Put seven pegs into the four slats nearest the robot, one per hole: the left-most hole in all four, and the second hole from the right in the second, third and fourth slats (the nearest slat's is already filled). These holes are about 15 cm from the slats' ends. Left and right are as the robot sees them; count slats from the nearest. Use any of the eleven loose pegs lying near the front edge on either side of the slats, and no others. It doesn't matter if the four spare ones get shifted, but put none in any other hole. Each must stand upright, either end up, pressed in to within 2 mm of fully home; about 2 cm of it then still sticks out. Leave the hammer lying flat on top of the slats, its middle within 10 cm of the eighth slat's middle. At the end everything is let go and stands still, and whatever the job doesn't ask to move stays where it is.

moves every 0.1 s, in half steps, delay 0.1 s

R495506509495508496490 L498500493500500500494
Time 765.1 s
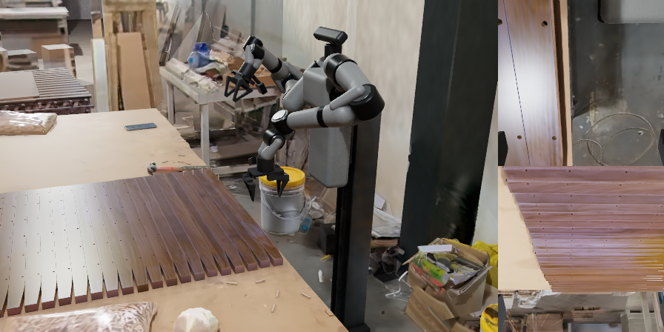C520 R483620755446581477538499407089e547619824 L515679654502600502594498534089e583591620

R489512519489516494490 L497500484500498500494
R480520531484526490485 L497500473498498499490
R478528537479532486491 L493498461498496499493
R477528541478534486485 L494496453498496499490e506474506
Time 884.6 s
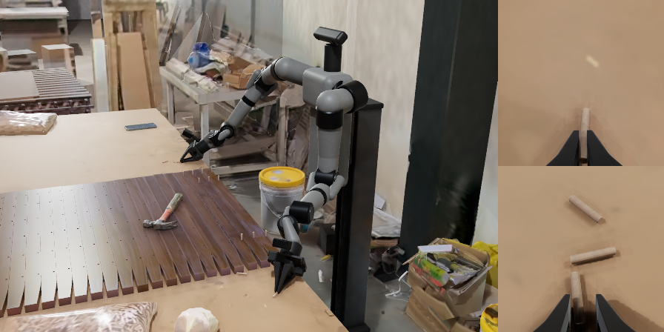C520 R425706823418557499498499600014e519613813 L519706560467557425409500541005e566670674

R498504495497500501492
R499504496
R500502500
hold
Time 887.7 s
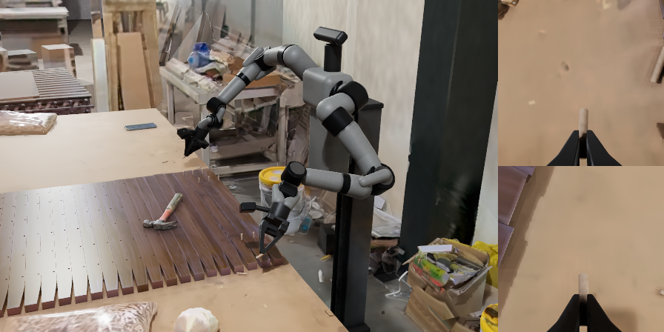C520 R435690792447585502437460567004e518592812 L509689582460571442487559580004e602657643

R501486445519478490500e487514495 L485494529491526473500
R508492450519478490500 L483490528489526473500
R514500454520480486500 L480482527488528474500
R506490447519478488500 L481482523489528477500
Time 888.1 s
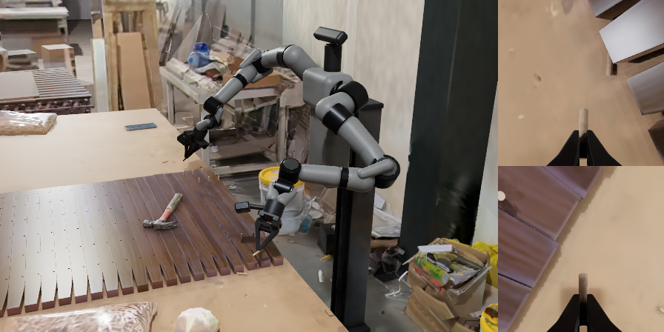C520 R437689782455589507425458551004e515594810 L507690589464576446515562577004e602647632

R496480441518476492500 L481484523490526475500
R499484444518478492500 L480486527490526475500
R505490446520478490500 L479480522487526476500
R503488444520478490500 L479478518487526478500
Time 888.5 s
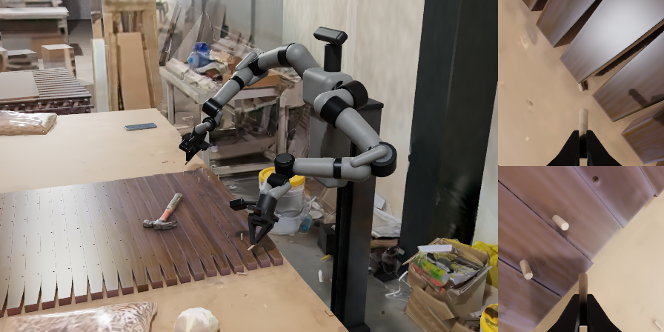C520 R439689772462591514415460532004e510596805 L503690597467580449541560568004e597634624

R501486445518478492500 L479480516489526477500
R498486448518478492500 L475478516489526477500
R498486453520480490500 L472476518489526479500
R498486448520480492500e475498453 L471476521488526481500
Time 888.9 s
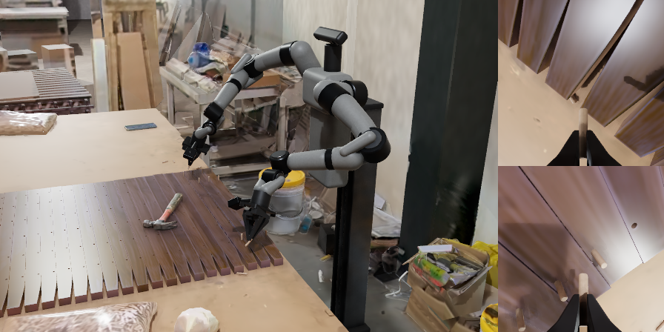C520 R443689761469592523407466511004e504596796 L500689603474582450566553553004e588621619

R496484445520478492500e476494449 L470480525490526480500
R499490455520478490500 L470486530493526478500
R497490461520480490500 L469484527490526480500
R490486464519480494500 L470486530490528480500
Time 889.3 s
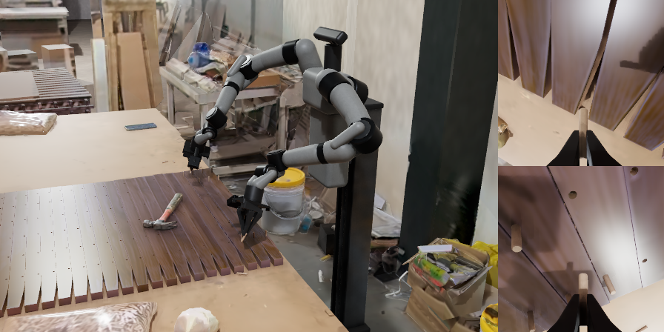C520 R445690753473591531404474495004e500595787 L497688609478583449581544538004e582615619

R489486466517478493500 L471490532493528478500
R491490471519478490500 L472492530491526478500e462476505
R490488475520478490500 L474494531491526478500e461478507
R488488474518478492500 L471492534493526478500
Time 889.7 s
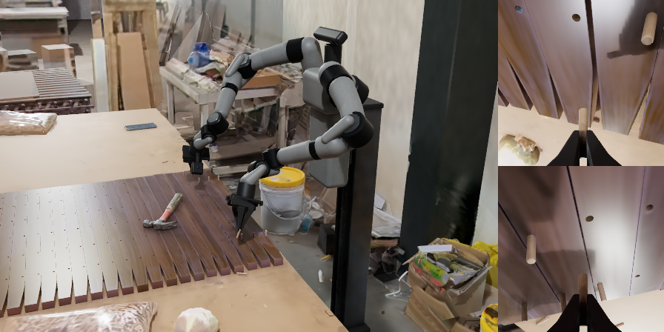C520 R445690748476589540404484478004e498592776 L493689616483584449594530519004e576611620

R489490477518478492500 L469490531490526480500
R489494483518480492500 L477498528491526478500
R492496482517480493500 L483502524494526476500
R493498485510486497500 L486500514491526478500
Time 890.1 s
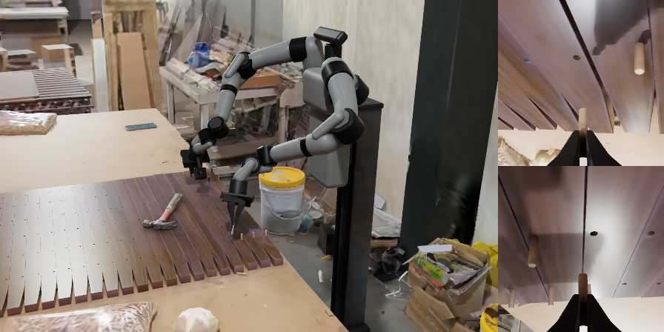C520 R445691744477584549408497462004e497591767 L488689622488584447599512497004e569609622

R493500489504494499500 L487500512491526478500
R490504498504496501500 L491508512495516485500
R493508502504494501500 L492510505498506495500
R497510501503494499500 L499514502
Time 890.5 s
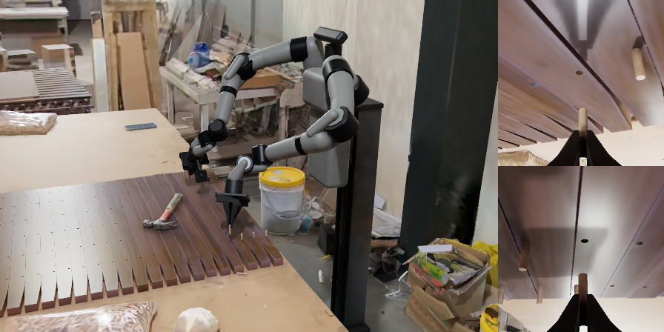C520 R444692743475583550409498459004e496591764 L486690624490583446599501485004e566608623

R496508501 L502516501498502499500
R491502501 L501514503e490496505
R491502501501496503500 L502516505498502499500e490498505
R492502499 L499512502
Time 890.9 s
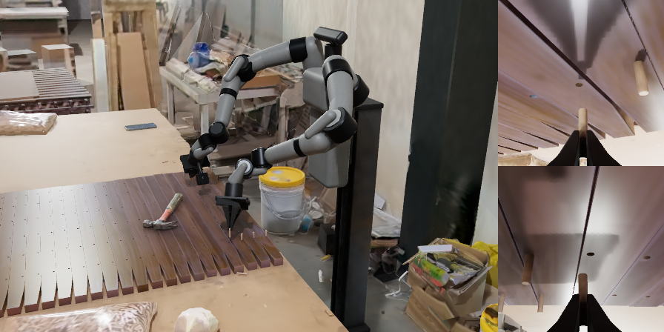C520 R445694743475583551410499457004e496593764 L488695625492583445598498483004e565609624

R494502500 L492500497
R492500499501496503500 L494502498
R492500499 L494504498497502503500
R492500499 L494502498
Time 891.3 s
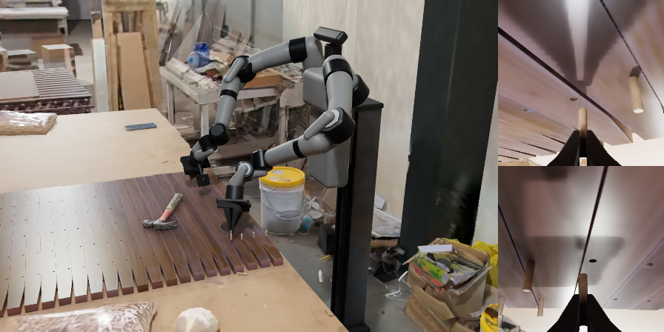C520 R445695743475582551410500456004e496593764 L487695624491582444598499483004e564609624

R490498498
R489494500
R490494498
R490494498
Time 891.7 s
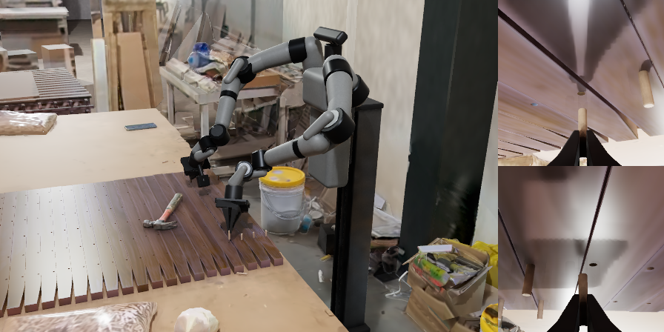C520 R445696743475582551410500456004e496594763 L486695624490582443598500482004e564610624

R490494498
R494494500
R496496501
R497498501
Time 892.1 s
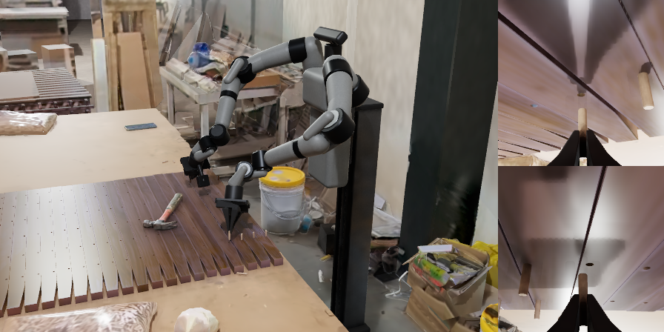C520 R445696743474582551410500455004e496594763 L486695624489582443598500482004e564610624

hold
R496502501500498500500 L499502502
R496504501 L501506503
R495504502 L501508503
R497504501 L502508501
hold
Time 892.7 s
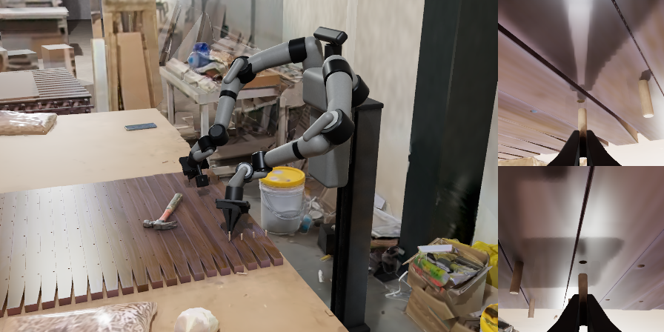C520 R443695743473582551411499455004e496594763 L486696624489582443598500482004e564610624

hold
R501504498
R501502496
hold
hold
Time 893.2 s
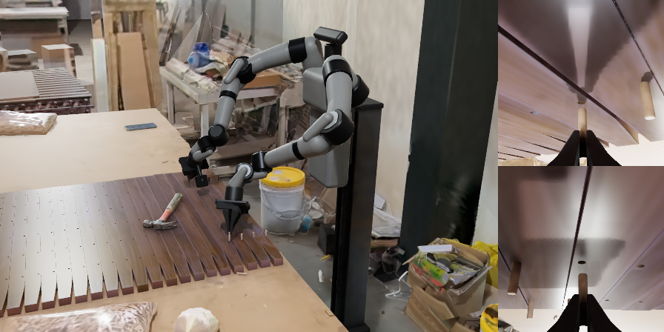C520 R443696743473582550411499454004e496594763 L486696624489581443598500482004e564611624

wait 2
R502504501500498500500 L500502500
R502508501 L502506501
R502508501 L502508501
R504508501 L502508501
R500506500 L499506502
R498506499502498501500
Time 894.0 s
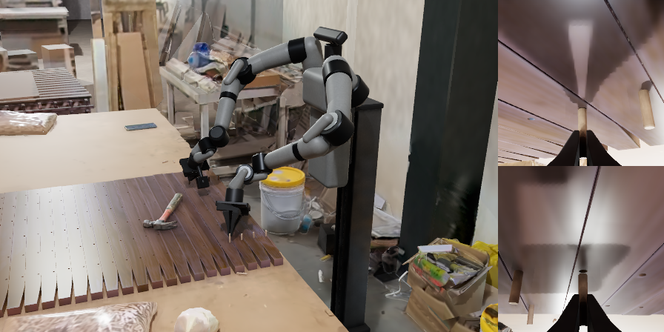C520 R444697743473582550411499454004e496595763 L486697624490582443598500482004e564611625

R498504499 L497502501
R500504500
R500506500 L497502501
R499506502 L497502501
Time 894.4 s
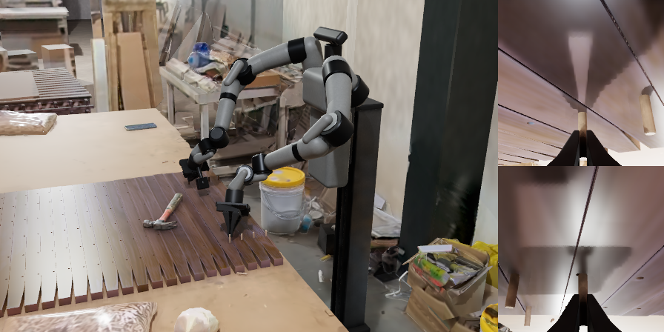C520 R443698743472582550412499453004e496595763 L486698624490582443598500482004e563612625

R502506501
R502506501
R504506501
R504506501
R504506501
R504506501
R504506501
R504506501
R504506501
R504504501
R504504501
R504506501
R504506501
R502498501
R500490500
R500476500
R500462500
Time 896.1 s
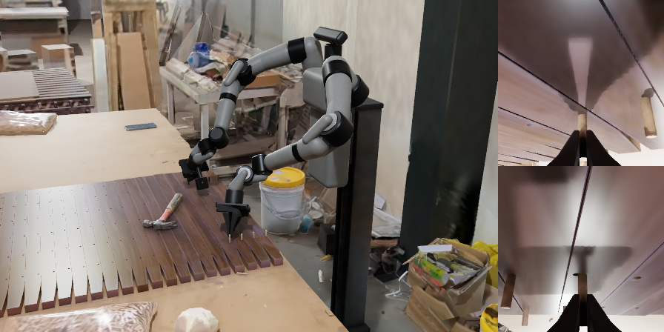C520 R443697742472582550412499452004e496595763 L486698624490582443598500482004e563612625

R499462504498506499500
R495468509498510499500
R498478510498510499500
R502482505498508499500
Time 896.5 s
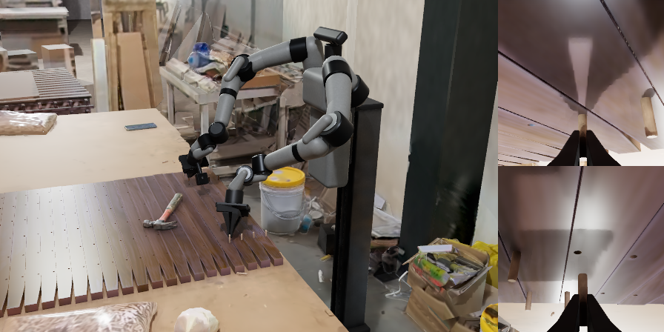C520 R443693742473582550411499454004e496592764 L486698624490582443598500482004e563612625

R502486505498508499500
R501490509498508499500
R501498509
R502504507502502501500
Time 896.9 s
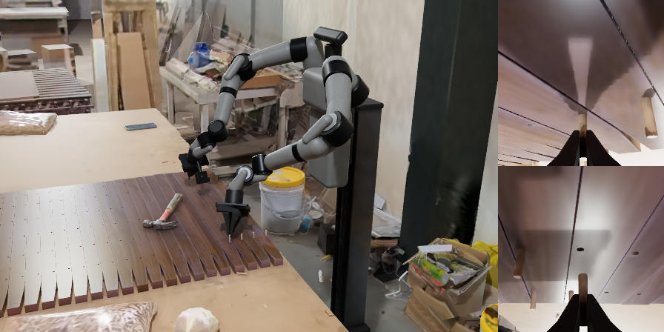C520 R444692742475583549410499456004e496591764 L486698624490582443598500482004e563612625

R498504506
R499506504501498503500
R497504503
R497502501
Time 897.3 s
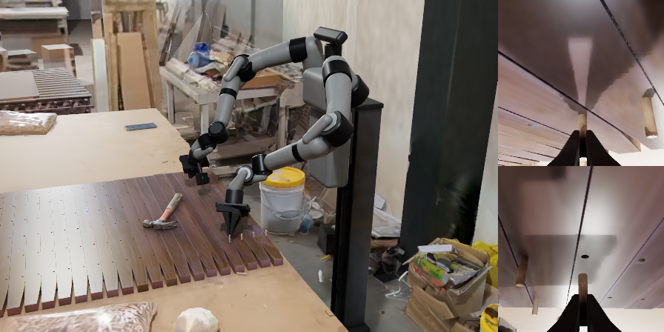C520 R444694743475583549411499455004e496593764 L486698624490582443598500482004e563612625

R495502502502498501500
R494500500
R495498502
R497496501
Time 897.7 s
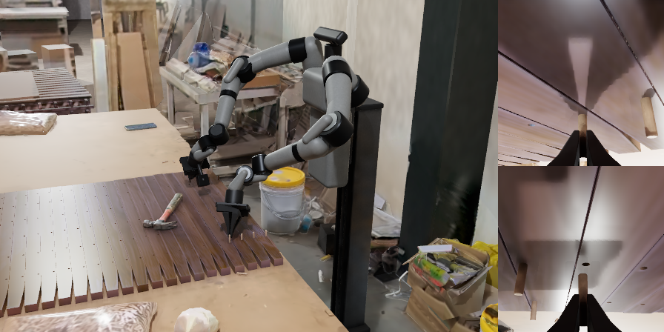C520 R444696743474583549411499454004e496593764 L486698624490582443598500482004e563612625

R496496501
R496494501
R496494501
R496494501
R498496499
hold
R499500502
R497502501
R497504501
R497504501
hold
R501502498
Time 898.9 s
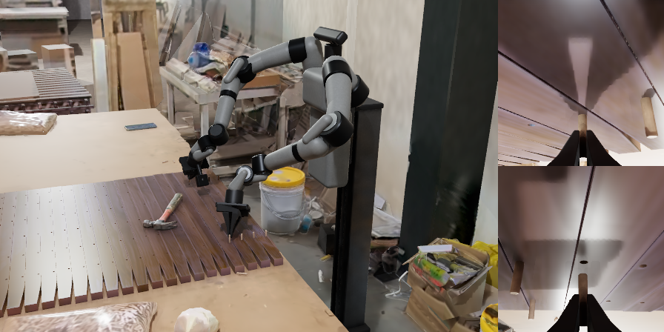C520 R443696743474583550411499454004e496594764 L486698624490582443598500482004e563612625

hold
R501504496
R501504498
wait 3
R500502500502498501500
R500504500
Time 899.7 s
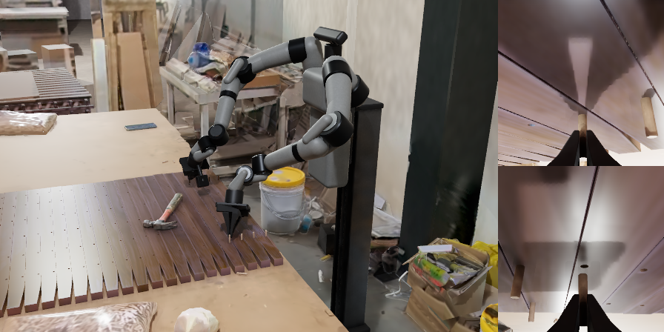C520 R443696743474583550411499454004e496594764 L486698624490582443598500482004e563612625

R503506499
R502506501
R499506502500498500500
R499506502
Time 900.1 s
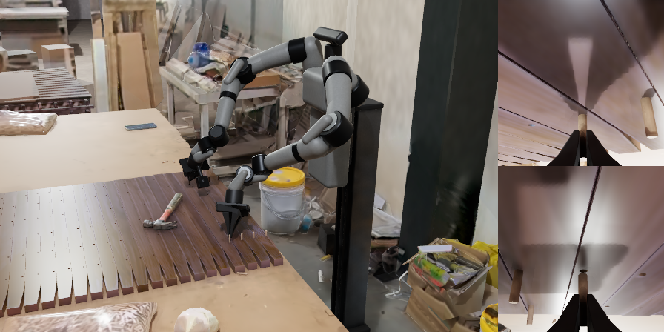C520 R444697743473583549412499453004e496595764 L486698624490582443598500482004e563612625

R501506503
R501504504
R499504502
R499506502
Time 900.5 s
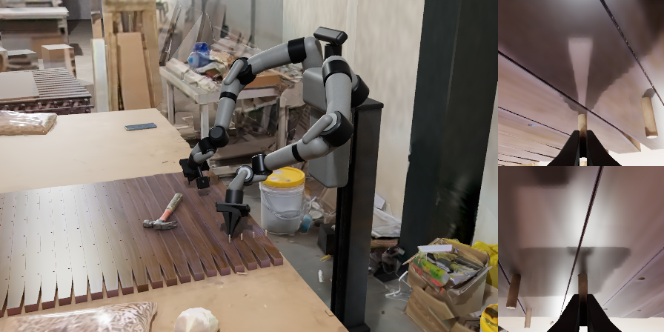C520 R443698743473583549412499453004e496595764 L486698624490582443598500482004e563612625

R500506500
R503506499
R505504498
R505504498
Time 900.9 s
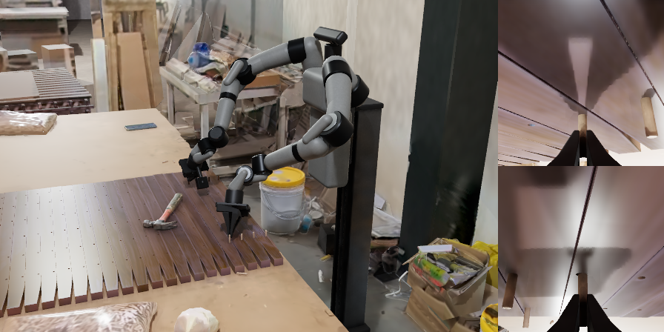C520 R443698743472582550412499453004e496595764 L486698624490582443598500482004e563612625

R503504497
R503504497
R503504497
R505504498
R503502499
R503502499
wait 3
R504502501
R504502501
R504502501
R504502501
R504502501
R504502501
R504502501
R504502501
R504502501
R504502501
R504502501
R504502501
R504502501
R504502501
R504502501
R504502501
R506502502
R506502502
R505502504
R507502505
R507502505
R505502504
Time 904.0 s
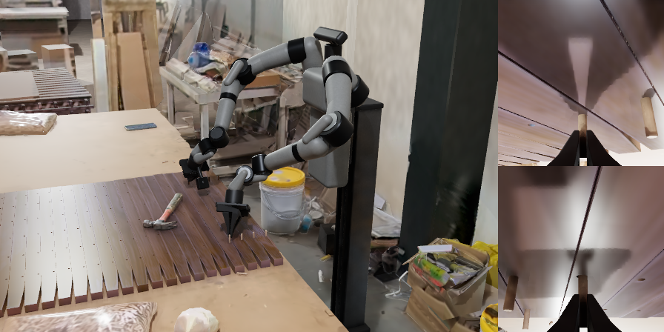C520 R443698743471582549412498452004e496596764 L486698624490582443598500482004e563612625

R503500503
hold
R499496504
R499496504
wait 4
R500502500499500502496 L500504500500500500490
R500506500 L500506500
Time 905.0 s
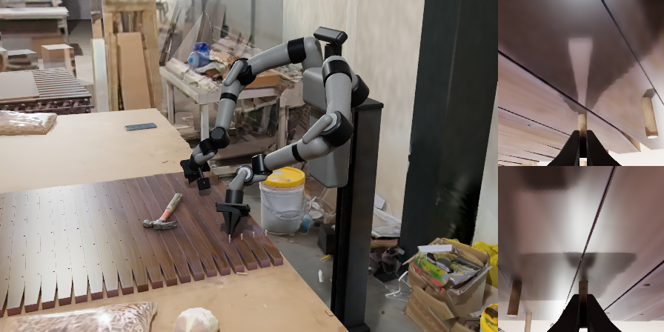C520 R444699743472583549412499452004e496596764 L486698624490582443598500482004e563612625

R498508499 L500510500
R498512499 L500512500
R499512502 L500514500
R500512500 L500508500
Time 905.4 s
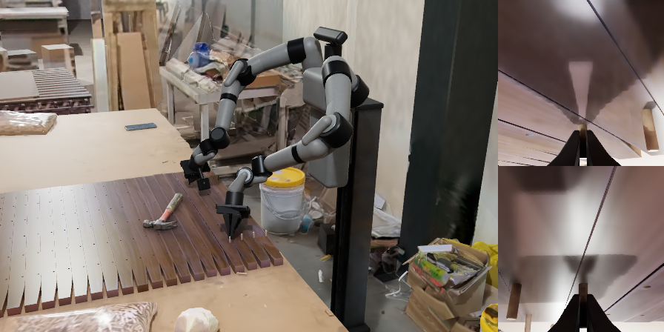C520 R444699743472582549412498452004e496596764 L486700624490582443598500482004e563613625

R500512500 L500506500
R500512500 L502508501
R502506501501498498514 L503504499500500500514
R502502501501498498507 L502498501500500500506
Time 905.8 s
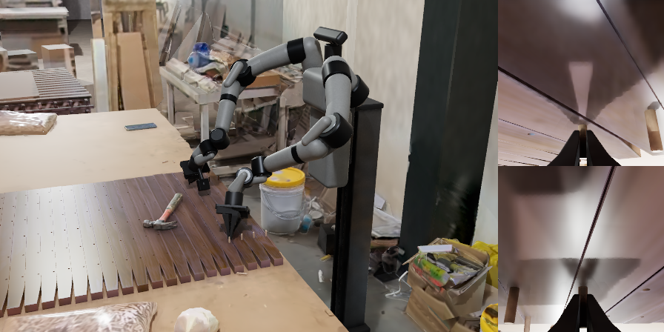C520 R444700743472582549412498452005e496597764 L486700624490581443598500483005e563613625

R499500502500498500514 L502498501500500500513
R496498499499500502508 L499496496500500500509
R495498502501500503505 L498496495500500500506
R493496502 L500496494
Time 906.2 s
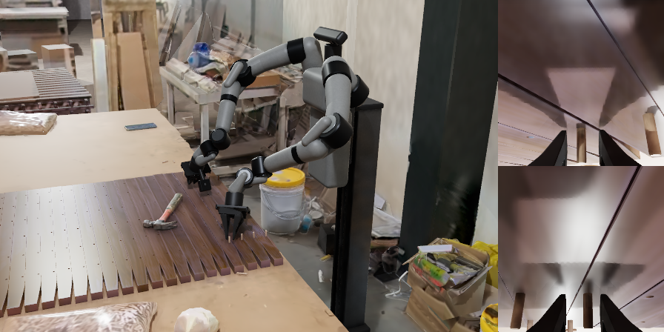C520 R445700743472583549413499452020e496597764 L486701625490582443598500482019e563613625

R493496502 L500496494
R490496503 L500496494
R493488502 L499488497
R496480501 L499480497
R499466502 L507460498
R502452505 L512440496
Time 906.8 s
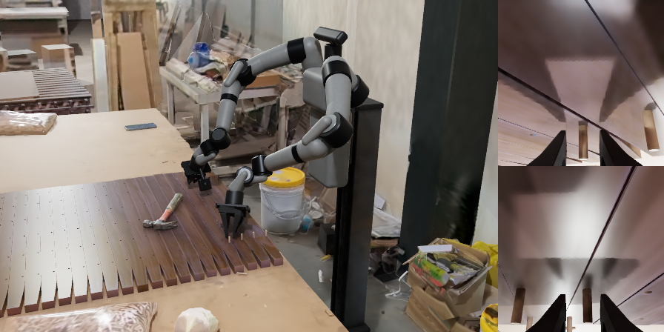C520 R445699742471583548413499451020e496595764 L486699626489582444598500482019e564612625

R509452512 L526444499
R514458514 L537460503
R519470513 L541476504
R519474513 L535480502e513466498
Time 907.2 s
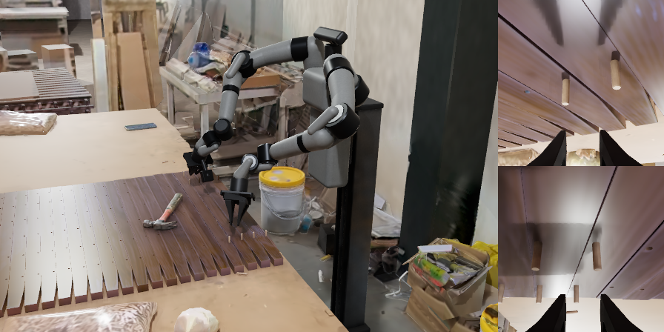C520 R447691743471583548413498451020e497589767 L491690628489582444598500481019e567605623

R519480513 L526480499e508468501
R517482512 L517478500
R513484511 L515482499
R512486509 L519488500
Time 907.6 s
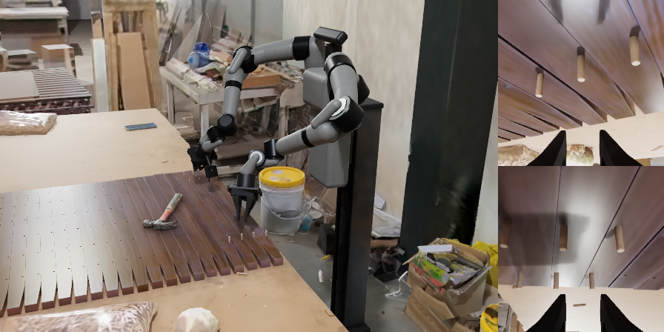C520 R451687745471583549413499451020e498585769 L496687629490582444598500482019e569600622

R506490506 L514492497
R506492506 L510490497
R508492507 L511490498
R508492507 L511490498
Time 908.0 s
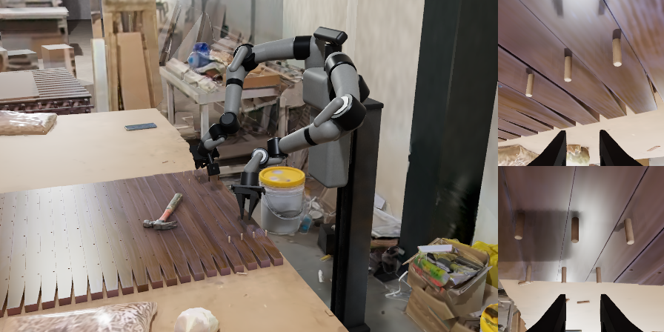C520 R453686746471583549413499451020e499583770 L499686630490582444598500482019e571599622

R504494506 L508492495e499482504
R504492506 L508492495e497482503
R506492506 L504488499
R506492506 L504490501
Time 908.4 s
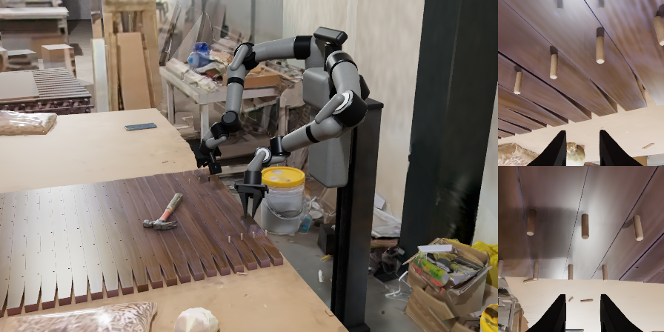C520 R455684746472583549413499451020e500582771 L501684629490582443598500482019e572596622

R504492506 L508494501
R503496503 L506494500
R499496502 L504494495
L502496494
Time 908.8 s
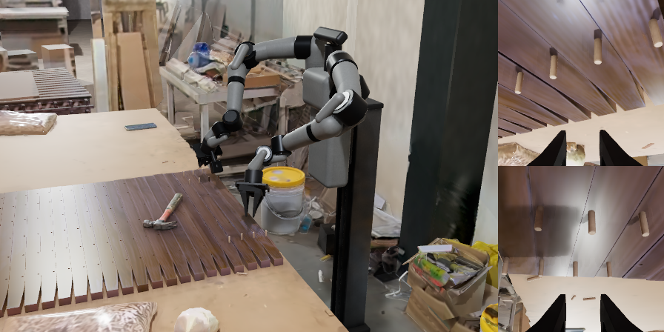C520 R456684747472582549413499451020e500581771 L502684631490582444598500482019e572596622

L502496494
L501496496
L501498496
L501498496
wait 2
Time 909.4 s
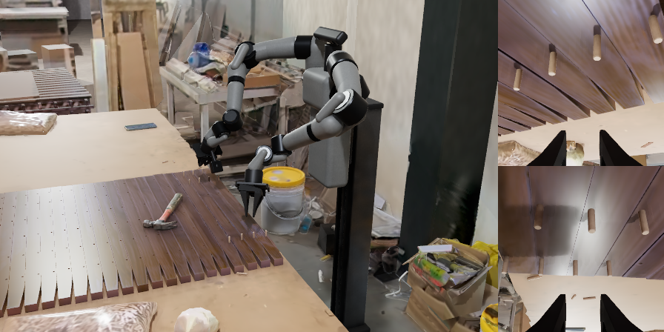C520 R455684747472582549413499452020e500581771 L502684630490582444598500482019e572595622

hold
hold
hold
hold
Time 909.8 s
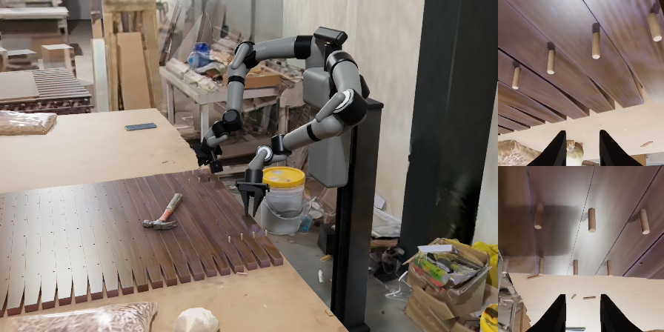C520 R455683747472582549413499452020e500581771 L502684630490582444598500482019e572595622

hold
hold
hold
hold
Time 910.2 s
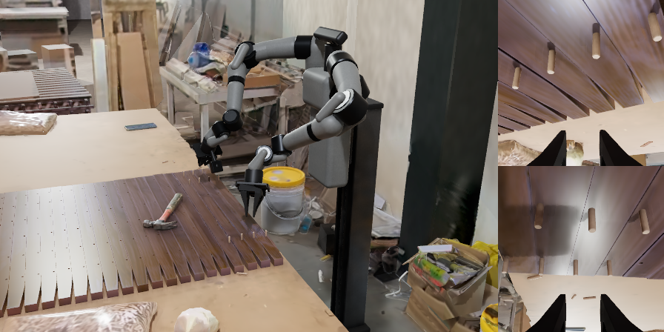C520 R455683747472582549413499452020e500581771 L502684630490582444598500482019e572595622

hold
hold
hold
hold
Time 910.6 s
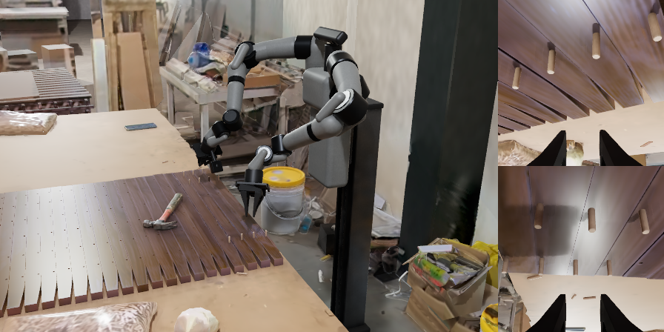C520 R455683747472582549413499452020e500581771 L502684630490582444598500482019e572595622

done
